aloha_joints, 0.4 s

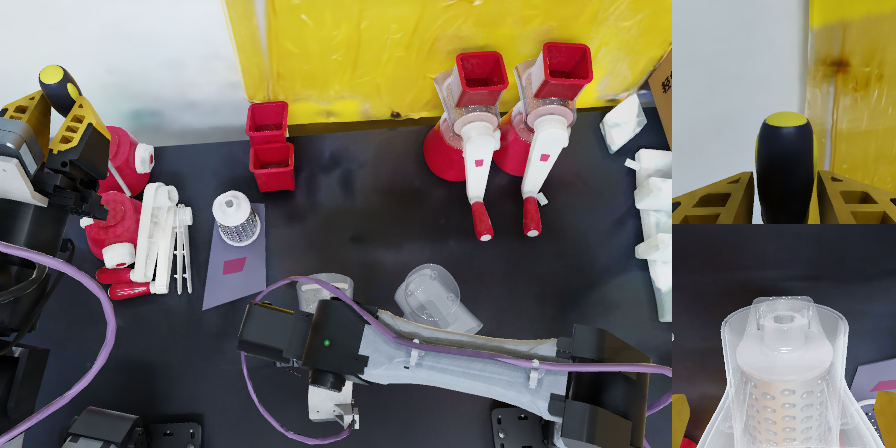R joints 73 104 83 -64 12 -107, 134 19 118, 22 2 -98, -1 100 2, 91. L joints -14 48 66 -10 0 0, 287 240 490, 96 -23 14, -23 -97 0, 27. Camera 9 15 969, 32 -1 -95, -4 -100 0
[-0.237, 0.837, 1.145, -0.171, 0.000, 0.002, 0.29, 1.278, 1.816, 1.441, -1.117, 0.207, -1.873, 0.98]

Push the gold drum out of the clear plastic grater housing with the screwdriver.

[-0.237, 0.837, 1.145, -0.171, 0.000, 0.002, 0.00, 1.279, 1.853, 1.395, -1.043, 0.223, -1.872, 1.00]
